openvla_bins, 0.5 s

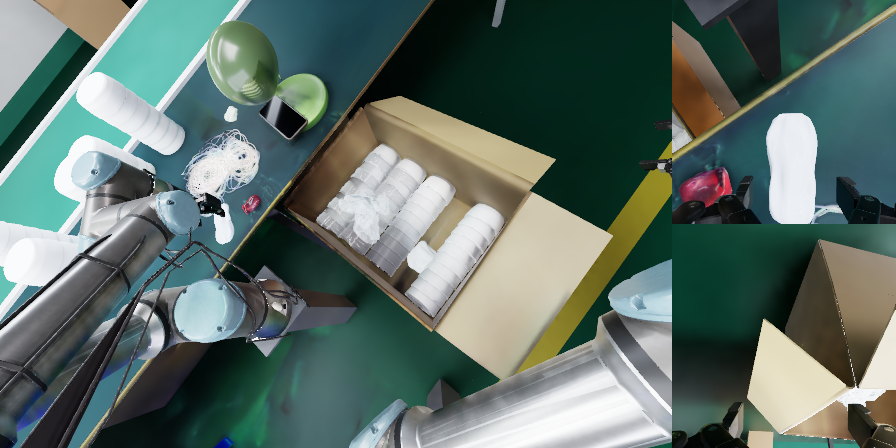R 635 -160 599, -42 -10 90, -45 89 -11, 87. L -345 -16 814, 31 26 92, -92 34 21, 73. Camera 698, -31 -26 -92

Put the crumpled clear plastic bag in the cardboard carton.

128 128 128 128 128 128 254 134 133 146 128 128 128 213
